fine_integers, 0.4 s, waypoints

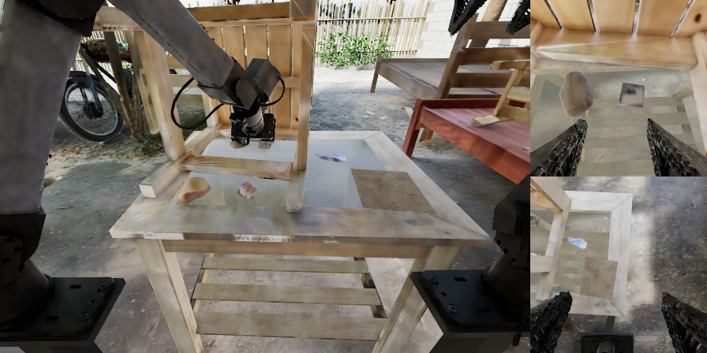R 273 -355 309, 45 1 -89, -1 -100 -1, 94. L 452 26 51, 74 -5 -67, -10 -99 -3, 64. Camera -172 2 304, 85 0 -52, -1 -100 -1
27253,-35513,30901,-30439,217,-7314,9400,45239,2566,5133,28544,-1681,12762,6425

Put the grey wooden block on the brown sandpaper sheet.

27251,-35510,30905,-30437,218,-7315,9400,47171,779,3492,28209,-1814,12759,6430
